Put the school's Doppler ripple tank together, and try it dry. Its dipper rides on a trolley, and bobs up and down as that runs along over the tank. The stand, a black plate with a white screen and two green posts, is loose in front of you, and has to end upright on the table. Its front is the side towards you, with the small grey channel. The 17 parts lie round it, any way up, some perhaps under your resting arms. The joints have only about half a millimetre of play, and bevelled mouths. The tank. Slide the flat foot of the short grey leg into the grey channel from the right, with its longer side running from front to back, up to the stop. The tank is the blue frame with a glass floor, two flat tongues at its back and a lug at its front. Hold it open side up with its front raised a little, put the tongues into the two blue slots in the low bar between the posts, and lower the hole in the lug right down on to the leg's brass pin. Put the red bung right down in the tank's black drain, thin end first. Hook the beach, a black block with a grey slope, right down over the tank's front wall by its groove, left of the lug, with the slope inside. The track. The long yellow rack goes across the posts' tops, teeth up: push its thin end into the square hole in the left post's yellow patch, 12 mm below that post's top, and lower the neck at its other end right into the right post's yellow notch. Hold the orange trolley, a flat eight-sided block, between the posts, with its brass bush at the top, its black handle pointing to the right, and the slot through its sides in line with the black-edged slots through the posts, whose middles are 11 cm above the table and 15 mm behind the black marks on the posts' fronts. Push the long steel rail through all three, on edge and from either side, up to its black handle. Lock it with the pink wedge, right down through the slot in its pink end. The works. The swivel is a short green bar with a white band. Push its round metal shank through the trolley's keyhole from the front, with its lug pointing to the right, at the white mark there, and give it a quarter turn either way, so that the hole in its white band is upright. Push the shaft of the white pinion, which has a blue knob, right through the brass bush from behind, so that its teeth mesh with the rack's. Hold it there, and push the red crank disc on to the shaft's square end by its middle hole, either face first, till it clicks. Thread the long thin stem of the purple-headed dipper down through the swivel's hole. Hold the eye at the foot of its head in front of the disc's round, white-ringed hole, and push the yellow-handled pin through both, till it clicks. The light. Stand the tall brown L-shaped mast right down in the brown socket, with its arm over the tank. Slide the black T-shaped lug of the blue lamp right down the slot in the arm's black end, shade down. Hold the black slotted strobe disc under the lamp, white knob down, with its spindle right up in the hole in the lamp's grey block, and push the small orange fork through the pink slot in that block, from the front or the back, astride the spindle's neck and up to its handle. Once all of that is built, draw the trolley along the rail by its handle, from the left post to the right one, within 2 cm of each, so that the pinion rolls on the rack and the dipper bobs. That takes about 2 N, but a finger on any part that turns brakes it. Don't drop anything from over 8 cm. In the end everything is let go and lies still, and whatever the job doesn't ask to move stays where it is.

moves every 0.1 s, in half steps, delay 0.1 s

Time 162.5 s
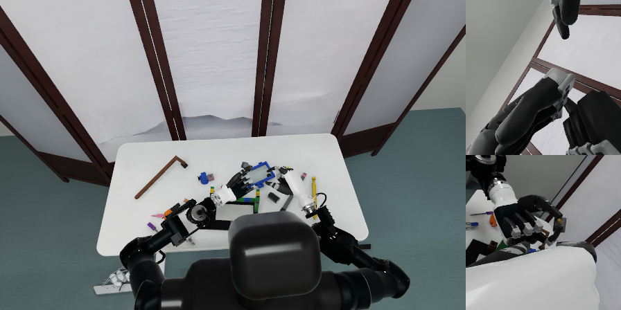C555 R531721374406519527511443581033e619733289 L516718383538429559549570552013e420739309

Re495510494 L509528480476504489492
R499504498 L507518487482504491492
L502508493491502495492
L503502495
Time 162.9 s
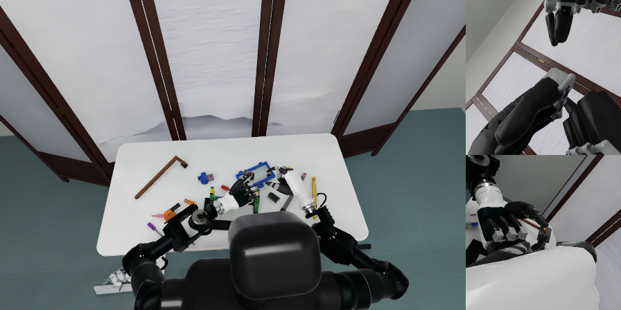C555 R531721374406519527511443581033e619734289 L517724379534437570556573539013e422743306

hold
hold
hold
hold
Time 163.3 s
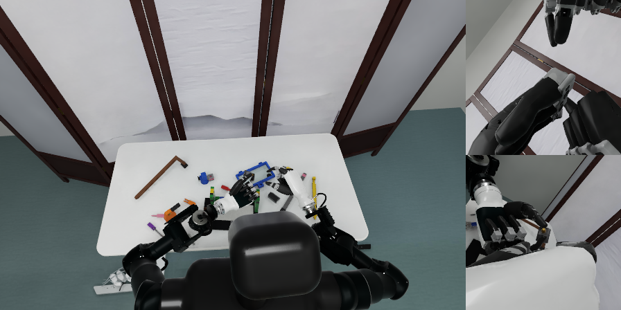C555 R531721374406519527511443581033e619734288 L517724379534437570556574538013e421743306

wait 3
L496506495511502507492
L492512491520506515492
L486526483532510523492
L481528477542514530492
L478532476544514531492
